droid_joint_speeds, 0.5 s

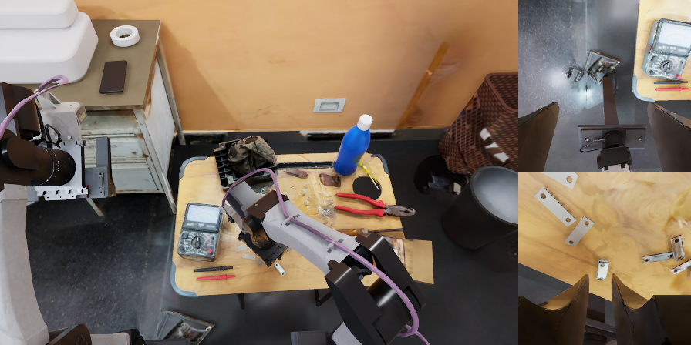R joints 37 96 60 -52 0 -5, 205 -81 37, 2 2 -100, 67 -75 0, 21. L joints 10 87 111 -88 6 9, 278 266 304, 46 -3 -89, -1 -100 3, 87. Camera -7 -30 847, 49 -3 -87, -5 -100 1

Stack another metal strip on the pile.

[0.24, 0.32, 0.33, -0.05, 0.00, -0.43, 0.81, 0.00, 0.00, 0.00, 0.00, 0.00, 0.00, 0.00]
